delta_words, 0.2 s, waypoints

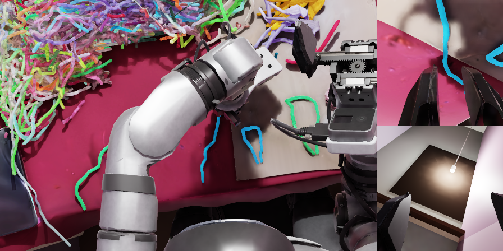R 82 517 137, -30 -88 36, 94 -35 -7, 78. L -50 911 116, -8 99 -14, 62 -6 -79, 23. Camera 940, -12 99 9, 99 12 0

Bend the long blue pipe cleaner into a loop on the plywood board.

R right 0 tipaway 0 open 1 L left 1 down 8 away 3 tipaway 0 open 1
